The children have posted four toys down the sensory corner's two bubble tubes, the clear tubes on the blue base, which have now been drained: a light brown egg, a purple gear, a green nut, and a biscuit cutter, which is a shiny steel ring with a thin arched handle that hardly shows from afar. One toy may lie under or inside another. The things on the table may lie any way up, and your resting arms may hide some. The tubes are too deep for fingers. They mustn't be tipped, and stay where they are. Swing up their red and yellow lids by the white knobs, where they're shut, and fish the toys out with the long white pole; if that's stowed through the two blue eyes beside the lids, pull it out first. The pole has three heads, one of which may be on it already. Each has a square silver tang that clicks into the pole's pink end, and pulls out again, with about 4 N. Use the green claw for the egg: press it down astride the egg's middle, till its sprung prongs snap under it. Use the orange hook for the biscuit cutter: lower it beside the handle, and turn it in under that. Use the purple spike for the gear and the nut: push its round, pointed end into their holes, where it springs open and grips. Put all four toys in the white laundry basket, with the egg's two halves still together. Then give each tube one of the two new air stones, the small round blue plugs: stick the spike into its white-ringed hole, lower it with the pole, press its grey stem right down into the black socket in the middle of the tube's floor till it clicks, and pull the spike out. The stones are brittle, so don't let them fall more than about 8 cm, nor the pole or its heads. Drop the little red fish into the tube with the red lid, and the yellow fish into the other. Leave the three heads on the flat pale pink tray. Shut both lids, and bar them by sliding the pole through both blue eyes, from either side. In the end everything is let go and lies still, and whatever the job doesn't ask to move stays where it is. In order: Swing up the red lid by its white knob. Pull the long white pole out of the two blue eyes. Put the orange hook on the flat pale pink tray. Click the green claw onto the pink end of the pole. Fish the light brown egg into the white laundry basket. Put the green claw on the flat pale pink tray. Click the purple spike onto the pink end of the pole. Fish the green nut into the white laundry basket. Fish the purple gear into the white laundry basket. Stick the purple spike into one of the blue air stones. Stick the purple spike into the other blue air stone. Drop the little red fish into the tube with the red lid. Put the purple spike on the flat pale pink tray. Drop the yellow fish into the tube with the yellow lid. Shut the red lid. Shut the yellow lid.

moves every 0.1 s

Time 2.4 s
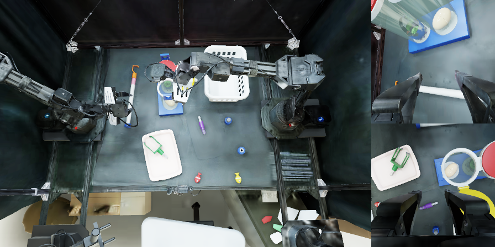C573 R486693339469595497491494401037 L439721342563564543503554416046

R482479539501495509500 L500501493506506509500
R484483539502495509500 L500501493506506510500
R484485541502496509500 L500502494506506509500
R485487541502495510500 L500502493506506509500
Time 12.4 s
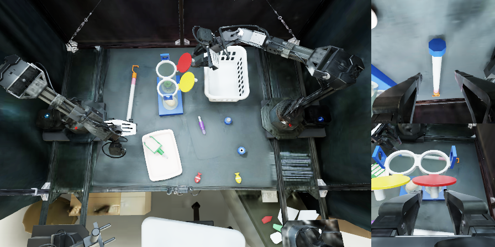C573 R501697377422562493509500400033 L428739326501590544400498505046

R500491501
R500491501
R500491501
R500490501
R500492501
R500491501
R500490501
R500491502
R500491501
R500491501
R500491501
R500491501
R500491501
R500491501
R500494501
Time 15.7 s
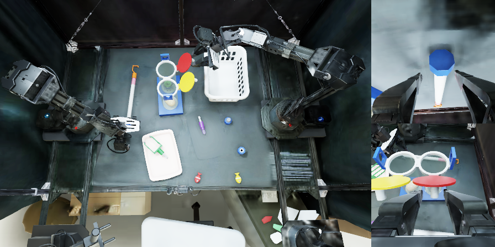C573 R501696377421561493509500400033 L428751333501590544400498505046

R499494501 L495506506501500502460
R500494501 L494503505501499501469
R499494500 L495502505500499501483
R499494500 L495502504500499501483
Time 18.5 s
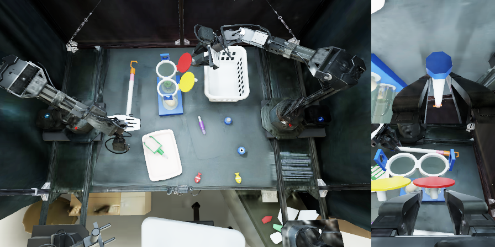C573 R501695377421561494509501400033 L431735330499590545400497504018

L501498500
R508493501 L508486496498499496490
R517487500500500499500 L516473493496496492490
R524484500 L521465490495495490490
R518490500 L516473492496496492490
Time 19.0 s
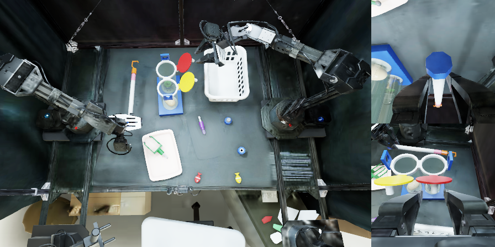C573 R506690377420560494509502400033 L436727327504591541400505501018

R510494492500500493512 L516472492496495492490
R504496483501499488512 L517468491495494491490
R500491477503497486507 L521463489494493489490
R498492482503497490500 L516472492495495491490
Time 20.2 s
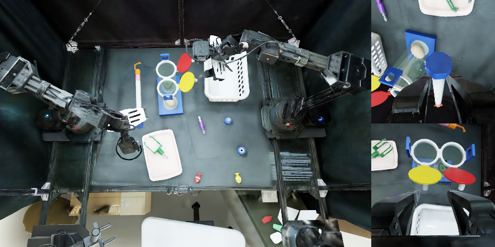C573 R508683357445583506512515402045 L453698317526592529407532480018

R497494481509499499500 L513479491497496494490
R498494485509501501500 L512480491497497494490
R497495484508500502500 L512481492497497494490
R498501483507499501500 L511483493497497495490
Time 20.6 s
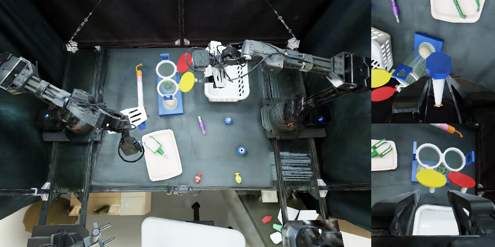C573 R508679352443581514511524404045 L457692314530592527410537476018

R499503487506499501500 L509486494498498496490
R499503490505499500500 L508488495498498496490
R499503492504500500500 L506489496498498496490
R499504493503500500500 L506490497499498497490
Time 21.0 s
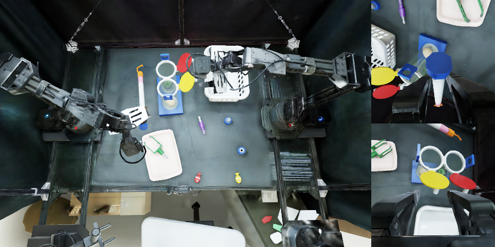C573 R508679349442580517511529405045 L459689313532591526412539474018

R499504493 L505491497499499497490
R499504493503500500500 L505491496499499497490
R499505492503500500500 L506491497499499497490
R499504494 L505493498
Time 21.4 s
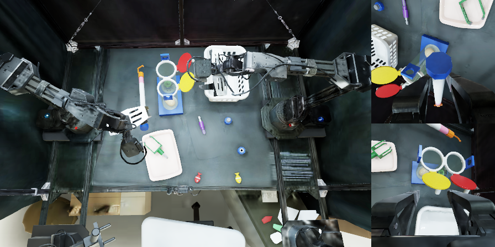C573 R508678347441579519511531406045 L460687312534591525412540473018

R499505496 L504495499
R499504498 L503496499
R499505499 L502496500
R499505498 L503496499
R499505498 L502496500
R499505498 L502496500
R499505498 L502496500
R499505498 L502496500
R499505498 L503496500
R500505498 L502495500
R499505498 L502496500
R499505498 L502496500
R499505498 L502496500
R499505498 L502495500
R498503487505499502500 L510483494498497495490
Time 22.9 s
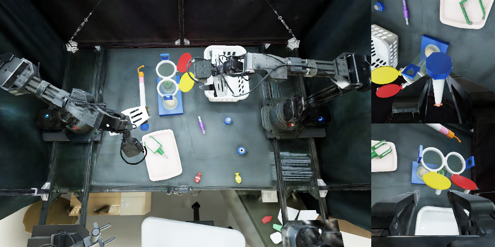C573 R508678346441578520511532406045 L460687312534591525412540473018

R496501476508498506500 L516471488496495492490
R495499467511496508500 L520464484495495490490
R495499474509496506500 L516471488496497492490
R497499477509497507500 L516472487496496492490
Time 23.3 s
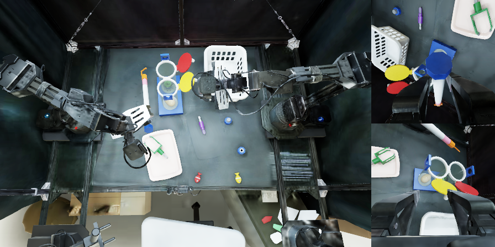C573 R507677337434571525509541409045 L466677307541589523418546466018

R497498478509498509500 L517468485495496491490
R496496472509496511500 L519464482495496490490
R496498477508495507500 L514472487496496493490
R497498479507495508500 L515471487496496492490
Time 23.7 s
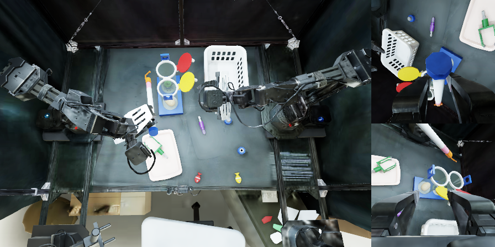C573 R507675329425560528506548412045 L472668302547586521424551461018

R497498478507496510500 L517468485495495491490
R496497473507494512500 L519463482495495490490
R497499478506494508500 L513472487496497492490
R497498480505494509500 L514472487496496491490
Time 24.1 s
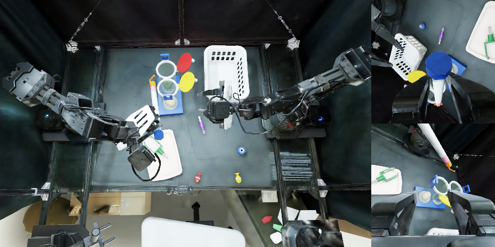C573 R507672322417549527503552415045 L477659296553582519430556455018

R497497479504494510500 L517468487495495490490
R497497473504492512500 L519464483494494489490
R498499479504493508500 L513472488495496491490
R497498476504492510500 L515471489494494489490
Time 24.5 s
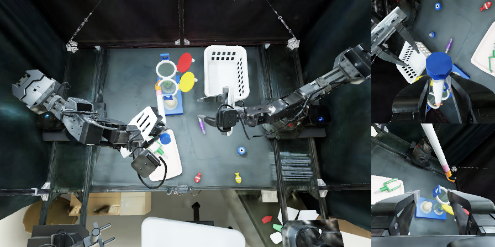C573 R506670316410538522502554416045 L483650291560578518438560448018

R497495473503491514500 L520468489492491485490
R498497475503491512500 L516474492493492487490
R499500483503493506500 L516476494493492486490
R499503493503497502500 L519475496491490484490
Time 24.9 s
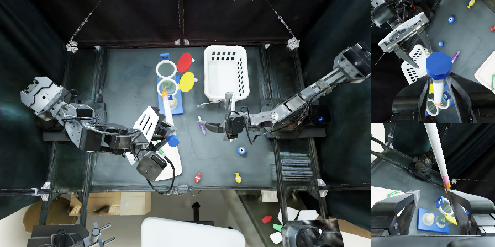C573 R506668310405527516501554416045 L489644288568571519451563440018

R499505496503499500500 L521478498490488481490
R499506496 L521484500490487480490
R499506496 L517490505492488482490
R499506495 L512494510493490484490
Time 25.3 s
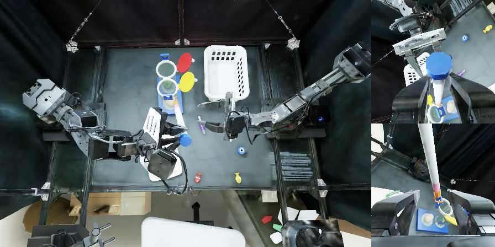C573 R506668310405526517500555416045 L497641287579557524477563426018

R499505495 L506492513495492487490
R499506495 L503490513496493488490
R499505496 L502491512496494490490
R499506495 L502492511497495492490
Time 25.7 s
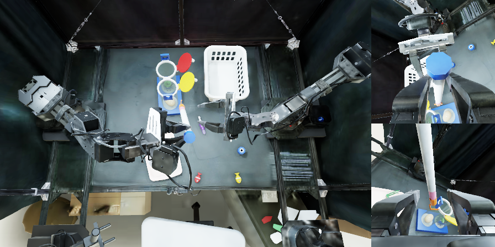C573 R506668310405526516501555416045 L500642289582550527488561422018

R499505496 L501491511497496492490
R499506497 L501492511497496492490
R499506497 L501492511497496492490
R499506497 L500492512498496494490
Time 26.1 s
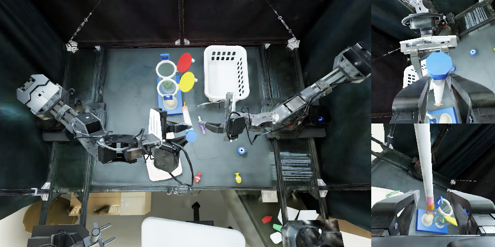C573 R506668310405526516501555417045 L501644289584546529495559420018

R499505497 L499490511498497495490
R499505497 L498489510499498496490
R499505497 L497489510499498497490
R499505497 L497488510499499497490
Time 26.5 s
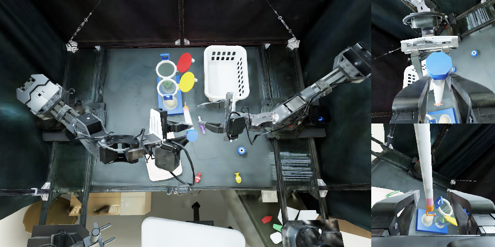C573 R506668310405526516501555417045 L502644290584545530497559419018

R499505497 L497488509499499497490
R499505497 L497488509499499497490
R499505497 L497488509499499497490
R499503498 L496488508499499497490
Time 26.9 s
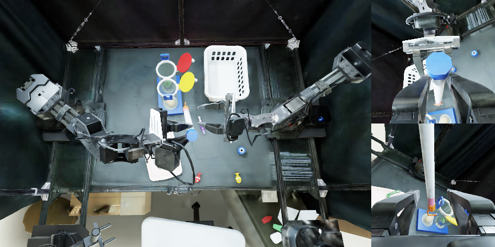C573 R506669309405526516501556417045 L502644290584545530497559419018

R499502499 L497489509499499497490
L497488509499499497490
L497488509499499497490
L497488509499499497490
L497488508499499497490
L497488509499499497490
L497489509499499497490
L497488508499499497490
L497488509499499497490
L497489509499498497490
R489502502 L497488509499498497490
R478504505500502500500 L497488509499499497490
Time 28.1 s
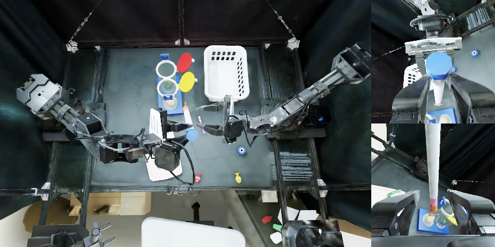C573 R505670308405527515503556417045 L502644290584545530498559419018

R474503507 L497489508499499497490
R476501508500503501500 L497488508499499497490
R484497505 L497489508499499497490
R486497504 L497489508499499497490
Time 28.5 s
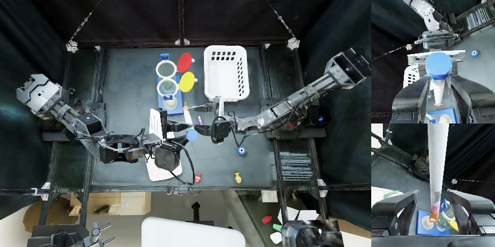C573 R498674309406528518502557418045 L502644290584545530498559419018

R487496504 L497489508499499497490
R489495505 L497488509499499497490
R493493504499501502460 L497488508499499497490
R496492503499501502460 L497488508499499497490
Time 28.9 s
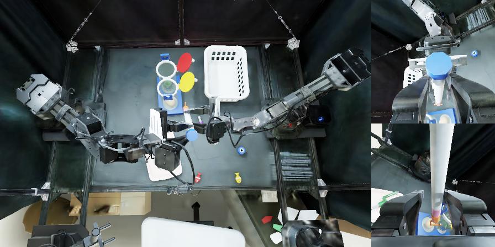C573 R495675309406528518502557418031 L502644290584545530498559419018

R497491504499501502469 L497488508499499497490
R498494501499501502483 L497488510500499497490
R498493502499501502483 L498487510500499497490
R499493501499500501483 L497487509500499497490
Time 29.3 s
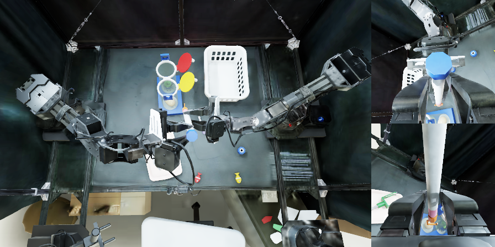C573 R494674310406527518501557418018 L502644290584545530497558419018

R499493501 L497487509500499497515
R499494501 L497488509500499497515
R499493502 L497488509500499497512
R498492502 L497487509499499497500
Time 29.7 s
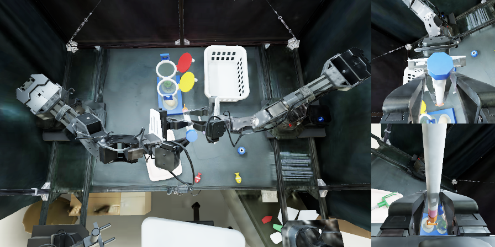C573 R495675310406528518501557418018 L502644290584545530498559419031

R499492501 L498488508499499497500
R499493502 L498488508499499497500
R499492502 L498488508499499497500
R499492502 L500489510499500496500
R499493502 L503490511499501496500
R499492502 L504493512499501497500
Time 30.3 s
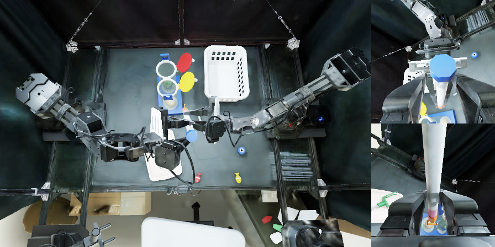C573 R495675310406528518501557418018 L503644291585544529497559419031

R499493503 L503494510499501497500
R499492503 L502496507499501497500
R499492502 L502495506498501497500
R499491501 L502495506498501497500
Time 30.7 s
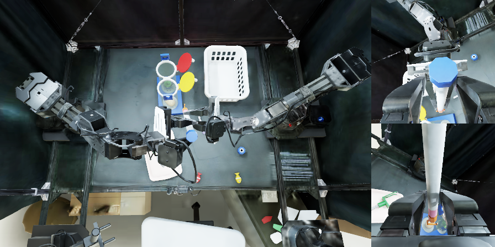C573 R495675310406528518501557418018 L505645291586543527496558419031

R499492503 L501494507498500498500
R499493502 L499493508498499498468
R499492502 L498492507498499498468
R499492501 L498492506499500498483
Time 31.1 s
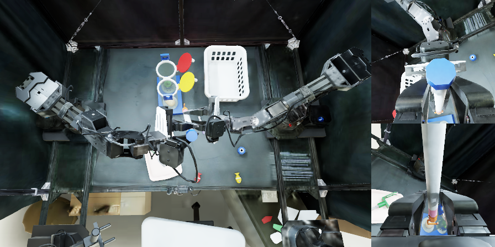C573 R494675310406528518501556417018 L505646291586544526495557418013

R499492501 L498490507499499497487
R499492502 L498490508499499497487
R499492502 L498490507500499497487
R499493501 L498490508
R499493501 L498490508
R499493501 L498490507
R499492501 L498490508
R499493501 L498491508
R499493501 L498491508
R499492502 L498490508
R499492502 L498491507
R499493501 L498491507
R499491501 L498489508
R499493501 L498490508
R499493501 L498490507
R499492502 L498491508
R499493501 L498490508
R499492501 L498491508
R499493501 L498490507
R499492501 L498489508
R499492502 L498490508
R499492501 L498491508
R499493501 L498490508
R499492502 L498491508
R499492502 L498490508
R499493501500500502527 L498490508
R499492501500500502527 L498491508
R499492502499500502521 L498490508
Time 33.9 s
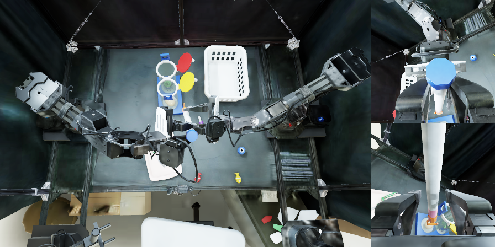C573 R494674310406527518501557418040 L505646291586543526496558418013

R499494502 L498490508
R499493502 L498491507
R499494502 L498490508
R500493502 L498490508
R513492499 L498490508
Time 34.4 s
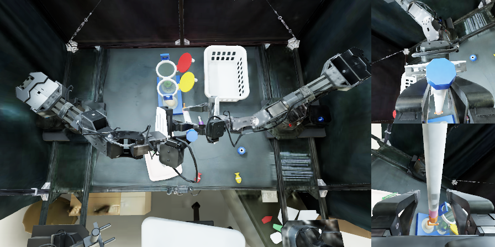C573 R495674310405527518501557418043 L505646291586543526496558418013

R526491496 L498490508
R534488493 L498490508
R535485493 L497492507
R523488497 L494482514497496496490
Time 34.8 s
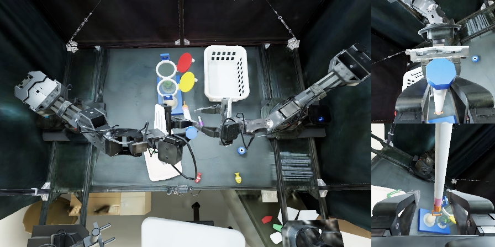C573 R503672307405527517501556417043 L505644292587542527497558418013

R512493500 L492475521495493495490
R504496503 L491467528494490493490
R502496503 L492469523495492493490
R502496504 L492471524495491493490
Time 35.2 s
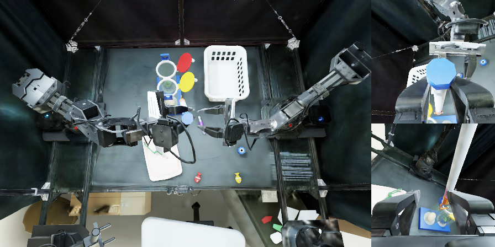C573 R506671307405527518500556417043 L502636300586538534509553416013

R502495503 L490471527494490493490
R502495503 L489468532493489492490
R502495503 L492475524495492494490
R502497503 L491478526495491494490
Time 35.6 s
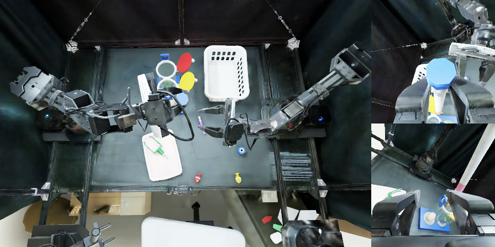C573 R506671307405527518500556417043 L499629310584534541523547415013

R502496503 L490480529494490494490
R502495503 L488477536493488494490
R502495503 L491481527495492495490
R501496503 L492486528495492496490
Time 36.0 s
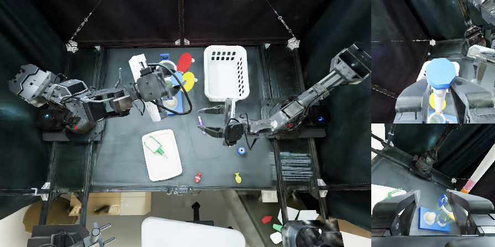C573 R506671307405527518500556417043 L496624319581533548534541415013

R502496502 L491490532494490496490
R502496503 L490490540493488496490
R501496503 L493491528495492497490
R501496503 L493496528495492497490
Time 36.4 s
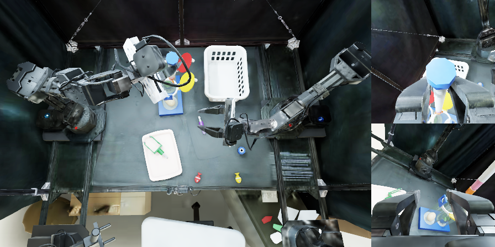C573 R506671307405527518500556417043 L493621331576533556546533418013

R501496503 L493501530494492497490
R502496502 L492504538494490498490
R501496503 L495505529496492500490
R501496502 L495506527496492500490
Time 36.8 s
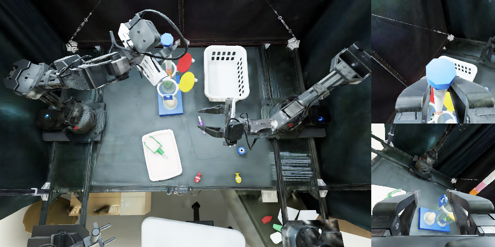C573 R506671307405527518500556417043 L489620342571534562556527421013

R501497503 L494507529494491499490
R501496502 L492507537493489499490
R501497502 L494505529495492500490
R501497502 L494506528496492499490
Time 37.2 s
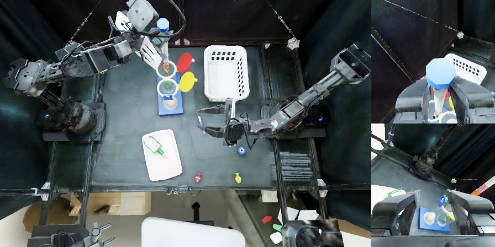C573 R506671307405527518500556417043 L486621354564537568566520427013

R501497502 L494506530494491498490
R501497502 L492507537493489498490
R501498502 L494506528495492499490
R501498501 L494506527495491498490
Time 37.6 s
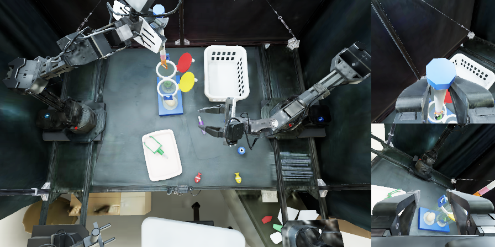C573 R506671307405526518500556417043 L482623366557540572575513435013

R501498502 L493506530494490497490
L492507535494488497490
L493517534494484498490
R500499502 L496527526495481498490
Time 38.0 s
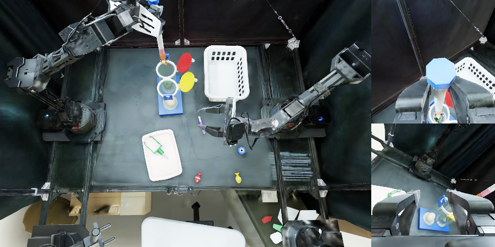C573 R507670307405526518500556417043 L478625377546542578585503448013

L500539514498479500490
L503545504500478503490
L504545497501483504490
L505540491501488504490
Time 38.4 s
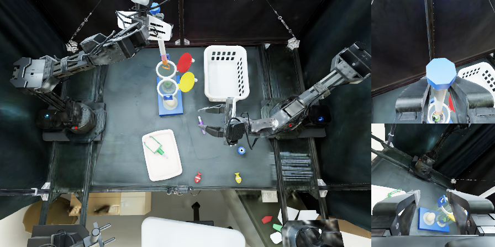C573 R507670307405526517500556417043 L476636380527543586595501469013

L505534492501492504490
L505528493501494504490
L505520495501497503490
L505517495501499503490
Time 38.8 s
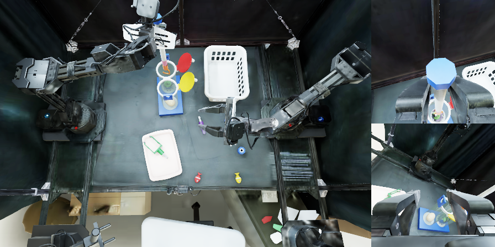C573 R507670307405526518500556417043 L477645378519543588597502478013

L505517495
L504516495
L504513495
L503511496
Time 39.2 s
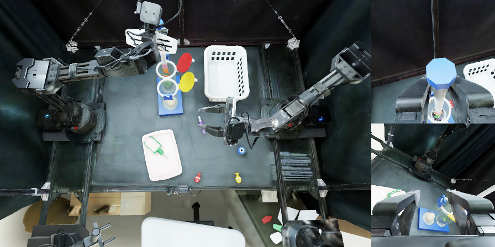C573 R507670307405526518500556417043 L477649378518544588598503478013

L502509496
L502508495
L502507496
L502505496
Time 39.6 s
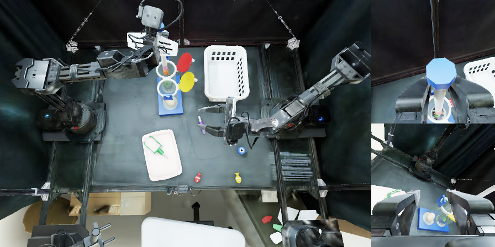C573 R507670307405526518500556417043 L477652377518544588598504478013

L502504497
L501501497
L501501496
L501501496
L501501496
L501501497
L501501498
L501501497
L501501498
L501501497
L501501497
L501500498
L501501498
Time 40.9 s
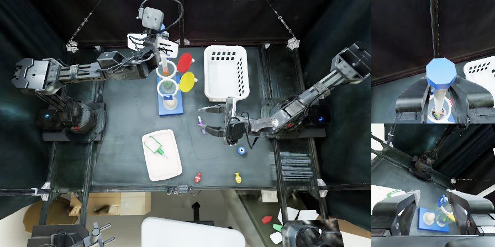C573 R507670307405526518500556417043 L478652377518543588597504478013

L501501498
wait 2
L502508495
L504517492499499500490
L503519493
L502519496
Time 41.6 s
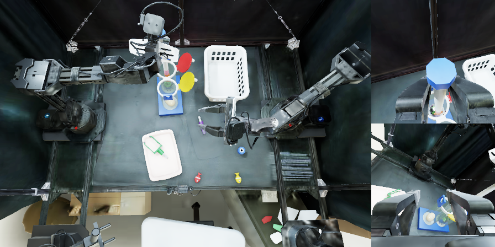C573 R507670307405526518500556417043 L478656375518544588598503478013

L502518500
L501518500
L500517501
L500515501
